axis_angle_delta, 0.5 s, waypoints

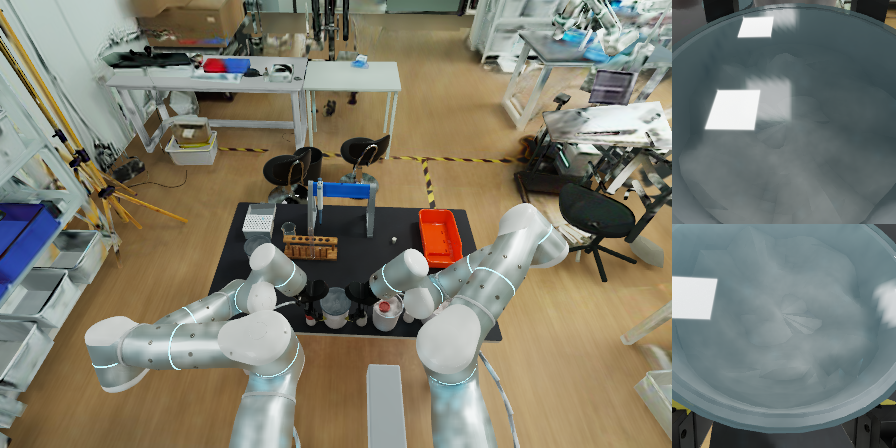R 532 26 86, 0 54 -84, 100 1 0, 77. L 531 118 86, 0 -51 -86, -100 -1 0, 79. Camera -98 51 1269, 67 2 -75, 4 -100 0

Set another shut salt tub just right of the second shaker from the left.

right position: -0.1 -0.7 -0.6; rotation: 0.54 -0.08 0.83 0.8; gripper: 7.6
left position: -0.2 0.5 -0.5; rotation: -0.82 -0.51 0.27 1.0; gripper: 7.6
